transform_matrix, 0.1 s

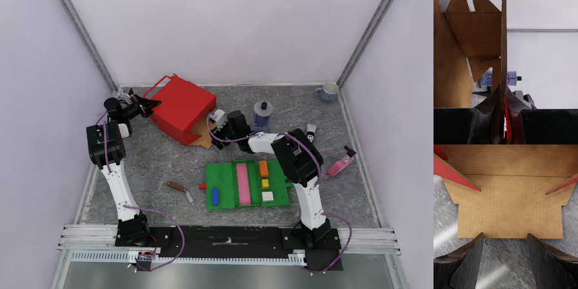R 422 40 28, 48 69 -54, 81 -58 -2, 55. L 543 296 126, 66 -75 -1, 0 -2 100, 2. Camera -153 -5 970, 50 4 -87, 2 -100 -4
right matrix: 0.327 0.813 0.482 0.422 0.428 -0.582 0.691 0.040 0.842 -0.020 -0.538 0.028; gripper: 0.055
left matrix: 0.750 0.003 0.662 0.543 0.662 -0.016 -0.750 0.296 0.008 1.000 -0.014 0.126; gripper: 0.002

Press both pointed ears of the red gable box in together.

right matrix: 0.290 0.813 0.505 0.435 0.390 -0.582 0.713 0.055 0.874 -0.010 -0.486 0.035
left matrix: 0.750 0.003 0.662 0.543 0.662 -0.016 -0.750 0.296 0.009 1.000 -0.014 0.126; gripper: 0.000
